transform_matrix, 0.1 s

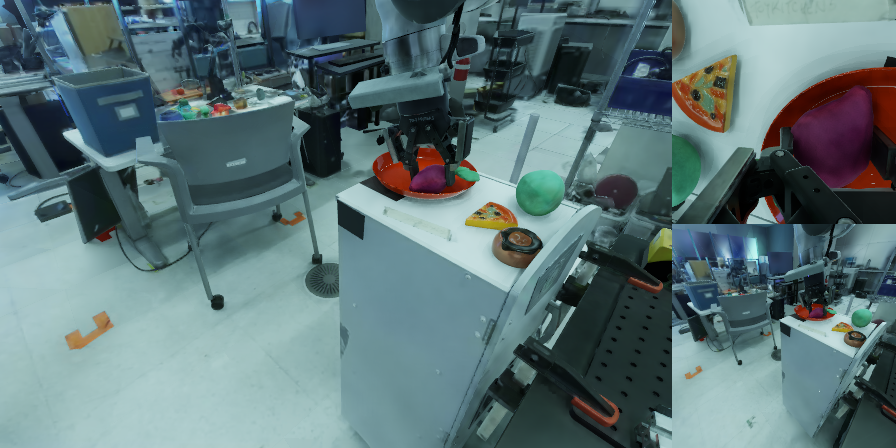R 586 24 424, -28 -5 -96, 94 17 -29, 57. Camera 330 464 687, 61 -53 -59, -67 -74 -2
matrix: -0.182 0.942 -0.283 0.586 0.983 0.175 -0.052 0.024 0.001 -0.288 -0.958 0.424; gripper: 0.057

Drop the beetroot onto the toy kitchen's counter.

matrix: -0.184 0.945 -0.271 0.585 0.983 0.178 -0.047 0.024 0.004 -0.275 -0.961 0.423; gripper: 0.016
